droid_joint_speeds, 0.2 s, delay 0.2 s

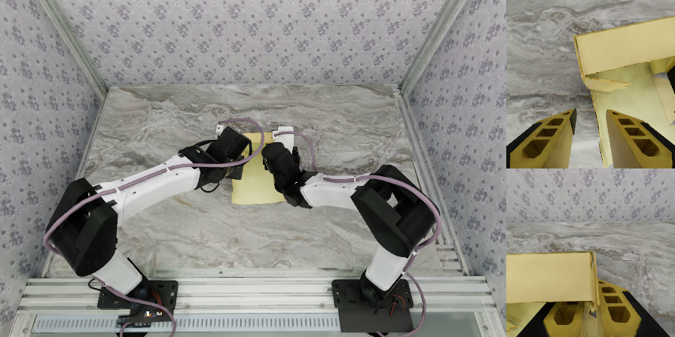R joints 42 102 49 23 36 20, 402 -74 110, 91 3 -41, 3 -100 -1, 5. L joints -44 94 66 -30 -19 -26, 337 72 120, 59 -8 -81, -17 -99 -2, 35. Camera -112 -3 855, 50 1 -86, 0 -100 -1

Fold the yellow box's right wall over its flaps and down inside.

[0.00, 0.00, 0.00, 0.00, 0.00, 0.00, 1.00, 0.04, 0.24, 0.22, -0.07, -0.12, -0.22, 0.62]
